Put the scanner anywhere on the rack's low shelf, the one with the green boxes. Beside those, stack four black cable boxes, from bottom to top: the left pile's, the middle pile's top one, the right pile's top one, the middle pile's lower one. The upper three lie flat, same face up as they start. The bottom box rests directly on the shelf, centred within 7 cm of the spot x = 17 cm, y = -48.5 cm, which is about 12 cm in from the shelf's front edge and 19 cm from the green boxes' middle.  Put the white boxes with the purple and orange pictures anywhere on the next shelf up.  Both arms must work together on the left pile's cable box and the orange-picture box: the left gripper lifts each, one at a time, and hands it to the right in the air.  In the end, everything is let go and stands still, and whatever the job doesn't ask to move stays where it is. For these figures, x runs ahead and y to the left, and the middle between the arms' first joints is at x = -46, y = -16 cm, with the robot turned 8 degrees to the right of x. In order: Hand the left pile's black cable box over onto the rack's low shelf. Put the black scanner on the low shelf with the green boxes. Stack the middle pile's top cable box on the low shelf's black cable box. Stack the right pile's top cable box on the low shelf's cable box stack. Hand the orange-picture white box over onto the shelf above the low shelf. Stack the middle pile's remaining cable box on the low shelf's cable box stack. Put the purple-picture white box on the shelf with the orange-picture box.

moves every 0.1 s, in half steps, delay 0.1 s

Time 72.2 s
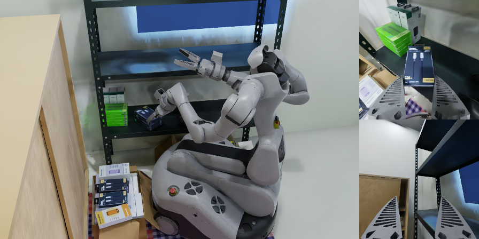C534 R500697678407465514516496599119e658753668 L460807706456578544569497573088e519751590

L497502525
L494504513
L493508505e483488496
L494512500e482490492
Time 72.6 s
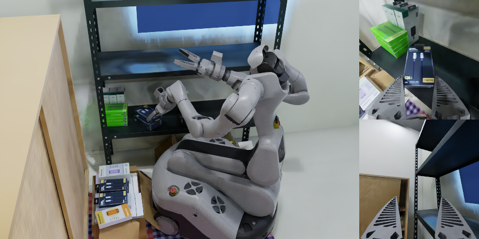C534 R500697678407465514516496599119e658753668 L462808710457579544569497572088e517747593

L487512494
L492508497
L497508499
L497510499
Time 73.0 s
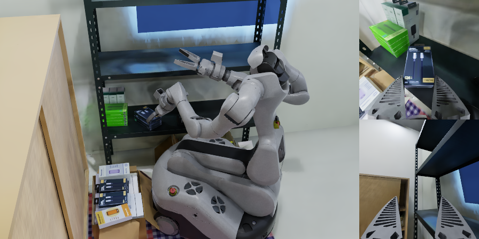C534 R500697678407465514516496599119e658753668 L460810709456579544568497573088e516747592

L497510499
L497506499
L496502500e490494497
L495500498e490494497
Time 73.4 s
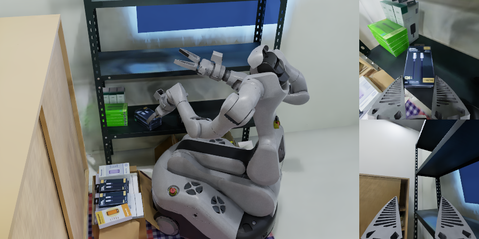C534 R500697678407465514516496599119e658753668 L461812710457579544569497573088e515746592

L490498495
L495498498
hold
hold
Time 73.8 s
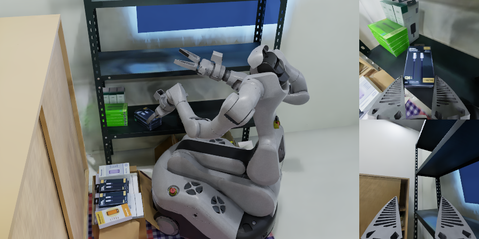C534 R500697678407465514516496599119e658753668 L460812709456579543568498573088e515746592

L498500501500498500525
L498500501500498500525
L500500500500500500522
hold
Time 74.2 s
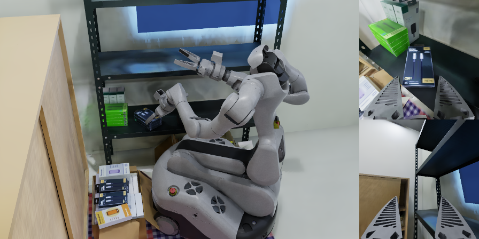C534 R500697678407465514516496599119e658753668 L460812709456579543568498573111e515746592

hold
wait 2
L511482489503500503500
L521466477506500504500
L518474459506496504500
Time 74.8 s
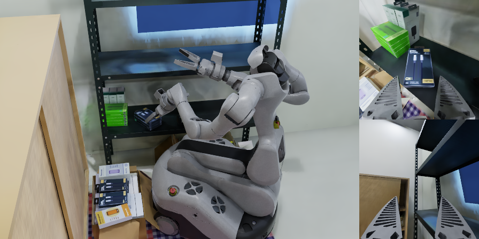C534 R500697678407465514516496599119e658753668 L462807707455577545568497573111e517749589

L509486445504492505500
L492502436501488504500
L479514431501486502500
L472516429501486502500
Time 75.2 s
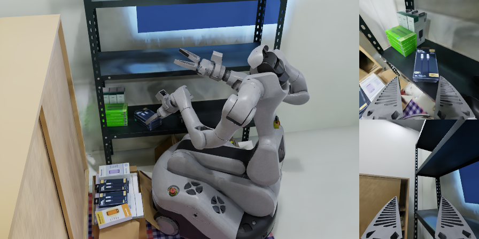C534 R500697678407465514516496599119e658753668 L460805696449574543563498578111e522756581

L483512455501492502500
L483512455501490502500e536524482
L473510442503486501500e543530479
L479516435503484501500
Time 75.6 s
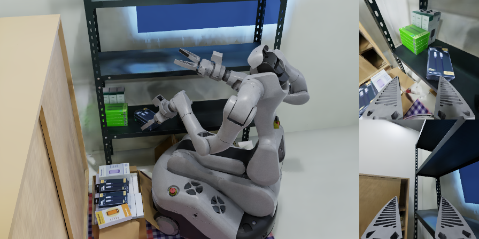C534 R500697678407465514516496599119e658753668 L454806685444573540556497583111e526761575

L491512461501492502500
L482512453501490502500
L470510439501486502500e533518481
L465512428500482504500e541522480
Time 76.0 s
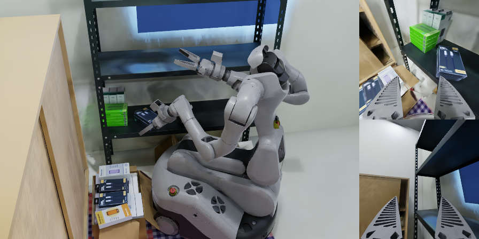C534 R500697678407465514516496599119e658753668 L449808674440571536549497587111e531764571

L491512461500492500500
L488512459502490499500
L475512441501486502500
L470516430501484502500e536514482
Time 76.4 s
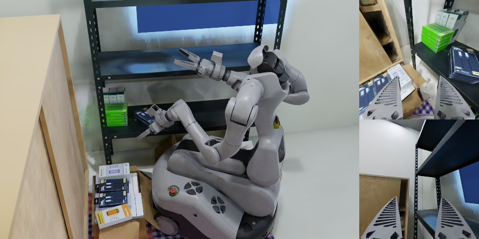C534 R500697678407465514516496599119e658753668 L446810665437571532542497591111e537767567

L469518426501482502500e540514487
L481522434502484499500
L479522435502484499500
L473524431499482498500
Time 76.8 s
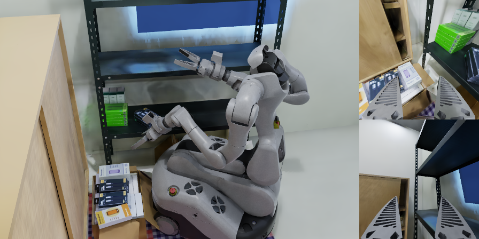C534 R500697678407465514516496599119e658753668 L440813651433570525531496595111e542769564

L472526429499482498500e529508497
L475526430499482498500e530508501
L484530437500484496500
L482528436500482496500
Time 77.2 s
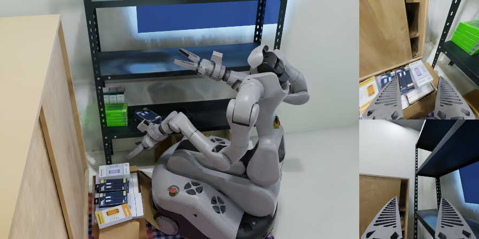C534 R500697678407465514516496599119e658753668 L435817637432571517519496598111e546770562

L478530433499482496500
L480534433499482496496
L481536430500482496500
L483538429500482494500e516502509
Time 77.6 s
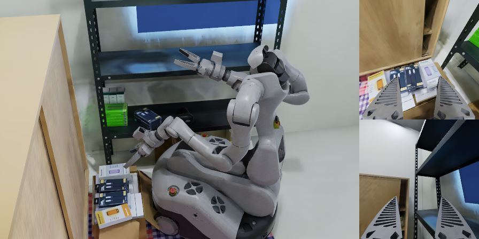C534 R500697678407465514516496599119e658753668 L430823624432573509507495600107e548771561

L491524461499488496500e514502514
L496526467500490496500
L489532449500486494500
L483538434500482494500
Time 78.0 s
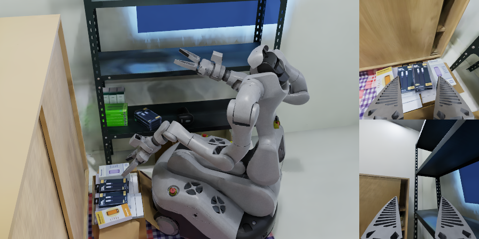C534 R500697678407465514516496599119e658753668 L427828613434575502497495600107e549771562

L489522468500490496500
L488520464500490496500
L485528450500484496500
L483534436500482494500
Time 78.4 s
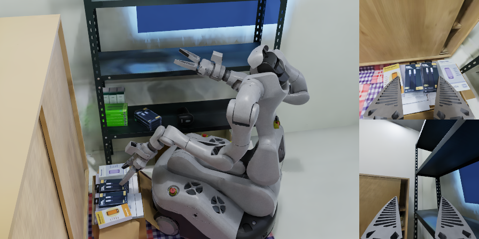C534 R500697678407465514516496599119e658753668 L424833603437577496488495599107e548771562

L491522465500490496500
L488520464499490498500e495498510
L485528450500484496500e494498511
L482534436500482494500
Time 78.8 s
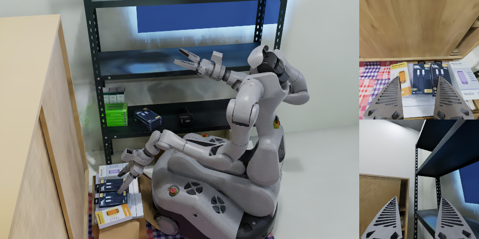C534 R500697678407465514516496599119e658753668 L422839593440579490478496598107e547770562

L486518465501490497500
L486520465501490497495
L484528448500484496495
L480532437500482494500
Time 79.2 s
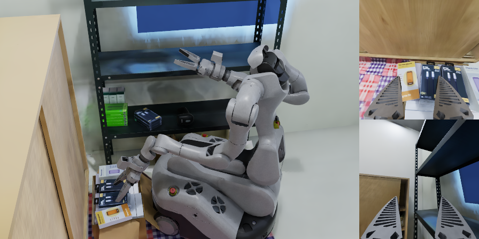C534 R500697678407465514516496599119e658753668 L419844583443581485469496595102e544770562

L486518465499490496500
L486520469499492498500
L485528461499490498500
L485530456500488496500
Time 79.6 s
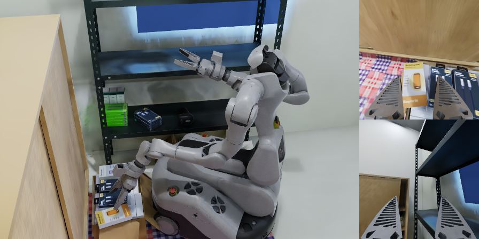C534 R500697678407465514516496599119e658753668 L416849575447582480462497592102e540769562

L488522468501492497500
L487520484
L491522493
L493522494
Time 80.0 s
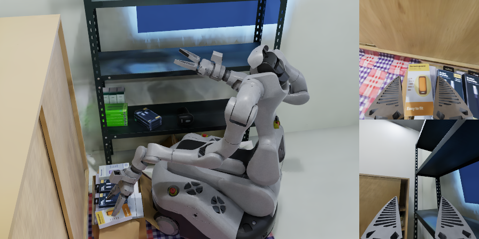C534 R500697678407465514516496599119e658753668 L414853572448583479459497591102e536768561

L494518491497498499500
L494514491
L495510493
L495510493
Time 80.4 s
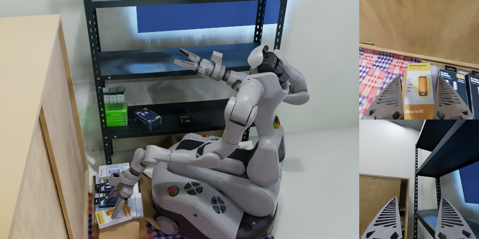C534 R500697678407465514516496599119e658753668 L413856571449583479458497591102e534767561

L495512493
L495512493
L498506494
L498502494
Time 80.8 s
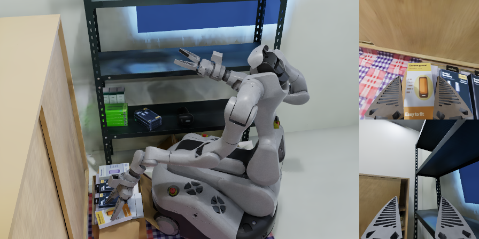C534 R500697678407465514516496599119e658753668 L413858571449583479458498591102e533767561

L499500496
L500500496
hold
hold
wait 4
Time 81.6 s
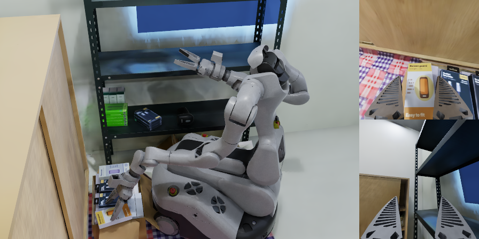C534 R500697678407465514516496599119e658753668 L413858570449583478458498591102e533767560

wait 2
L500512500
L500524500502498499500
L502520499
L499512498
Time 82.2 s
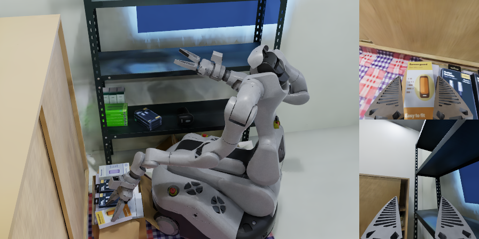C534 R500697678407465514516496599119e658753668 L413861570449583478457498590102e533766560

L497514499
L500512500
L498510501
L498510501
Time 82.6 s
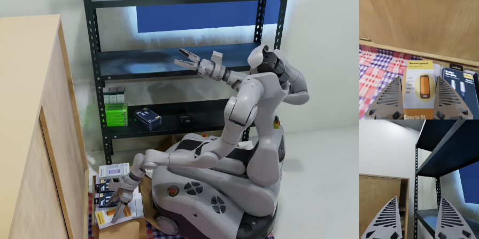C534 R500697678407465514516496599119e658753668 L413863570449583478457497590102e532766560

L500512500
L498512501
L498512501
L498510501
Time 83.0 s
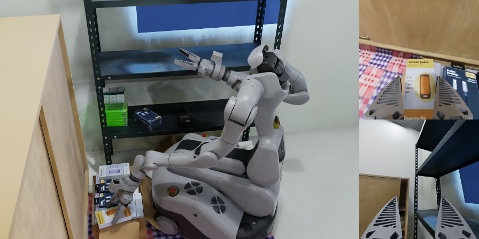C534 R500697678407465514516496599119e658753668 L413866570449583478457497590102e531766560

L498506501
hold
hold
hold
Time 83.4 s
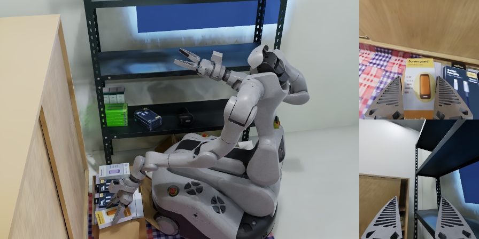C534 R500697678407465514516496599119e658753668 L413867570449583478457497590102e531765560

hold
L500500500500500500460
L500500500500500500460
L501500497500500500470
L501500497500500500470
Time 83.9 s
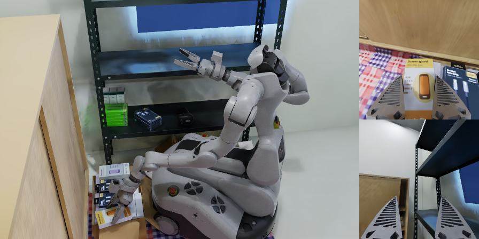C534 R500697678407465514516496599119e658753668 L413867570449583478457497590093e531766560

L500500500500500500470
L500474500
L500446500
L501432502
L504434505
L504436516510500503490
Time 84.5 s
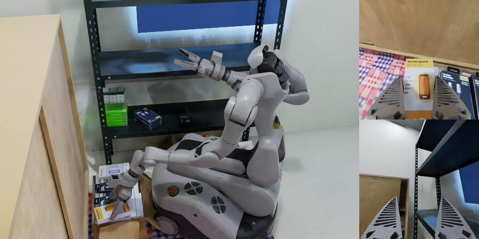C534 R500697678407465514516496599119e658753668 L412854570449583478457498590093e534767561

L505438528517502504490
L506444538524502506490
L507446551531504507490
L506466538524502506490
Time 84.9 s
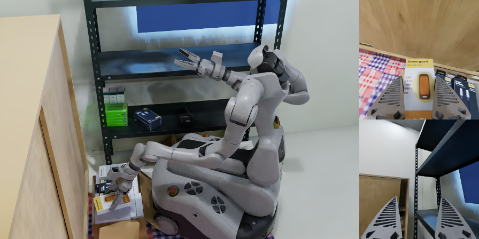C534 R500697678407465514516496599119e657753667 L413843577445583492459482589093e539769561

R484526493488494496500 L506468538522502506490
R471552486476490492500 L506460549529504508490
R473546487478492494500 L505464541526504505490
R472546488478490494500 L505466539526504505490
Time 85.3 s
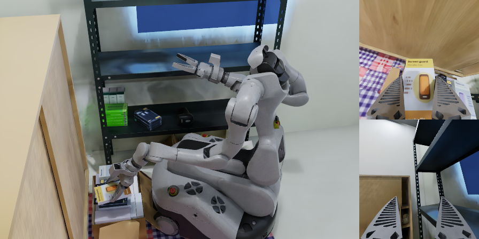C534 R496703676406470513512507599119e656755665 L413836583441581506462466586093e544770561

R466556483474486493500 L503456552531504507490
R473546487478490494500 L504462543524502506490e517504478
R474546489478492494500 L504462543524502506490e517504472
R468556485473488491500 L502458538527502509490
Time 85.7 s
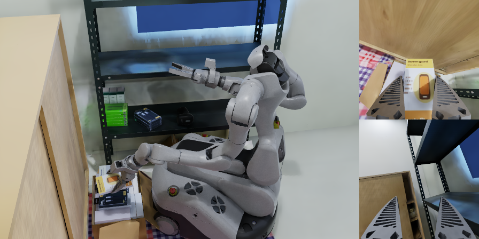C534 R491713674403476511505524597119e653757662 L414829593439576522466449579093e548771559

R473546487480490493500 L502464527523502508490
R473544487481490495500 L504462537524502508490
R466556483474488493500 L504454550531504507490
R472546489478490494500 L504462543526504505490e512502476
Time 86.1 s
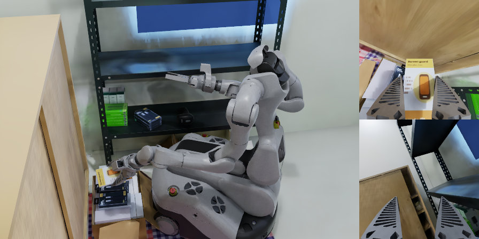C534 R485723671402483506499540591119e649759660 L414822600435567536470434569093e551771557

R473546487478490494500 L505460541526504507490e514502471
R468556485473488491500 L505458539529502508490
R472546489480490493500 L504468533524502506490
R472544489480490493500 L503462540524502506490
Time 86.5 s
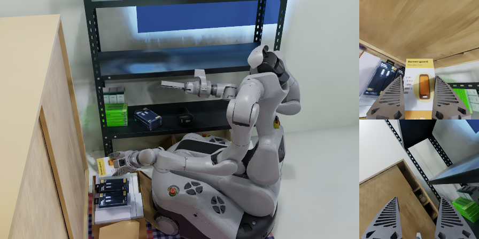C534 R479732669401488501495555584119e644762658 L414814608433556548475422557093e554772554

R467554483474488493500 L504454548531502507490
R473544487479492495500 L505462539526502507490e512500480
R472544489478490494500 L504464537526502505490e508500476
R467554483473486491500 L503458540529504508490
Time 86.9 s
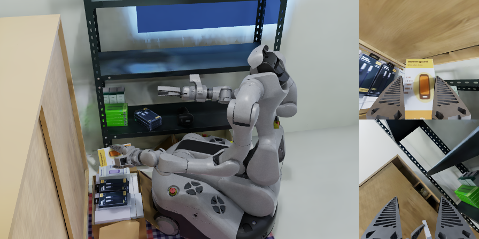C534 R474742666400492496492569572119e639765656 L414807616431544558480412542093e555772553

R474544489480490493500 L503464535524502506490
R472544488480490493500e468512489 L505462539526502505490
R466554485474488493500e460514490 L504450550533504508490
R473544487479490495500 L505460539526504507490e500500489
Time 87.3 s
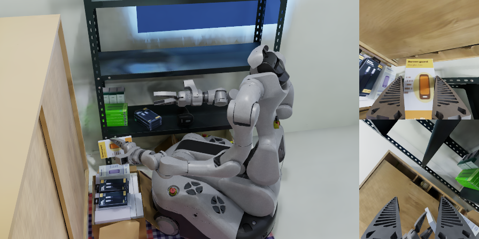C534 R468753663401497488490581558119e633767656 L415799624431528567486404525093e556772552

R474544489478490494500 L504462537526502505490e498498490
R468552485473488491500 L503452540529502508490
R472542488481490495500 L502462533524502506490
R472540488481490495500 L503462535526502505490
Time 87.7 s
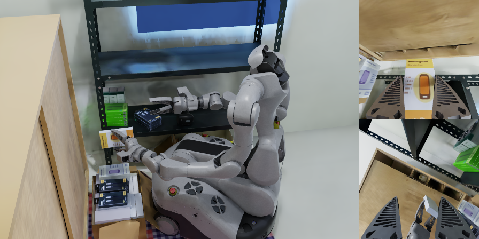C534 R463762661402499482491589545119e626769656 L416793632431514571490401510093e555772552

R472544488478490494500 L501454540528502506490
R474542489478490494500 L501456540526504507490e485498500
R484522493489494498500 L500470522517502504490e488498492
R485518495490496497500 L498476511512500504490
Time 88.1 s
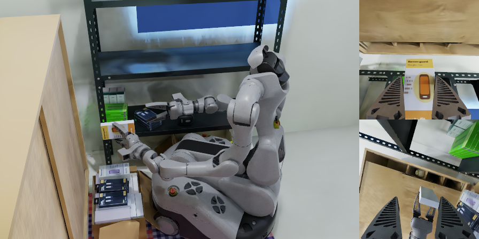C534 R458770659403500476492594532119e620771657 L416787639433500574494400495092e553772553

R486520492489496498500 L499474513514500503490
R486520492490494497500 L500476517514502503490
R489516494490494497500 L498476516512500504490
R490512497493496498500 L499478513510500503490
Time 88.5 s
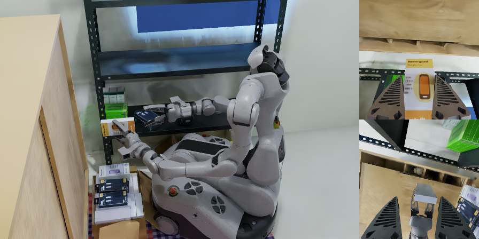C534 R456774658404500473493597525119e617771658 L416783642433493574496401487092e552771553

R493510498496498500500 L500484511509500501490e491498493
R492506497496498500500 L499484509507500502490e490498491
R494506496495498498500 L498486501507500502490
R494506496495496498500 L499488503507500502490
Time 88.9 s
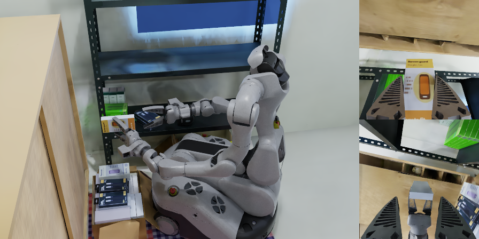C534 R455776657404500472494597522119e614772659 L416782644433490573497401484092e550771553

R494510496495496498500 L501486508507502502490
R496506500 L500486504
L498488501
L501490502
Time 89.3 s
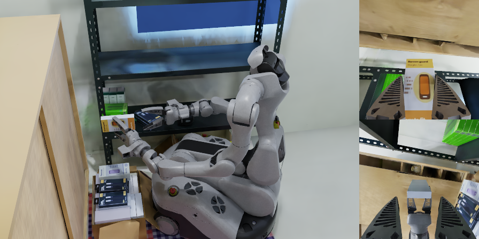C534 R454777657404501470495598520119e613772659 L416781645433488574497402482092e550771553

L503490501
L503490501
L503490501
L503490501
L503490501
L500494500
hold
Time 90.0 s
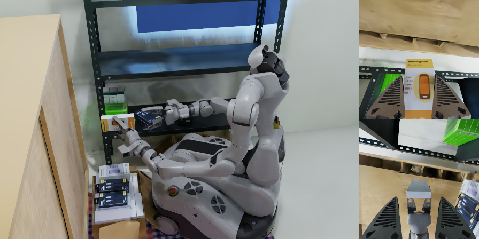C534 R454777657405501470495598519119e612772659 L416780645434488574497402481092e550771553

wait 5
R476500492
R458500486498500501500
R463500487
R467500493
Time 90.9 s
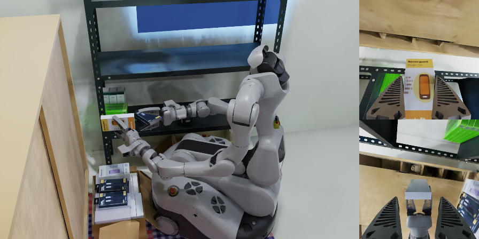C534 R449777655405500470494598518119e608772659 L416780645434487574497402481092e549771553

R469500491
R469498493500502500500
R479498495
R483500496
